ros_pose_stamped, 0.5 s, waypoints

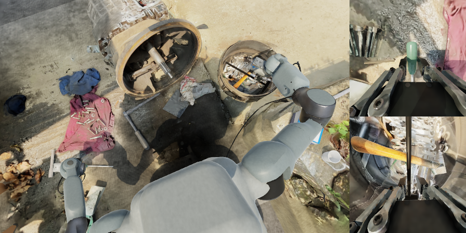R 395 -651 94, 14 -11 -98, 62 -76 18, 26. L 306 536 32, 11 26 -96, 91 -42 -1, 26. Camera 133 -4 1343, 18 -7 -98, -38 -92 0
right_pose: {position: {x: 0.3949, y: -0.6507, z: 0.0942}, orientation: {x: 0.937, y: 0.336, z: 0.049, w: 0.077}}
right_gripper: {position: 0.0262}
left_pose: {position: {x: 0.3062, y: 0.5360, z: 0.0319}, orientation: {x: -0.834, y: -0.534, z: -0.117, w: 0.078}}
left_gripper: {position: 0.0264}

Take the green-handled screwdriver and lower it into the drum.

right_pose: {position: {x: 0.3858, y: -0.6405, z: 0.1788}, orientation: {x: 0.937, y: 0.337, z: 0.048, w: 0.073}}
right_gripper: {position: 0.0303}
left_pose: {position: {x: 0.3051, y: 0.4916, z: 0.0959}, orientation: {x: -0.857, y: -0.498, z: -0.135, w: 0.020}}
left_gripper: {position: 0.0000}
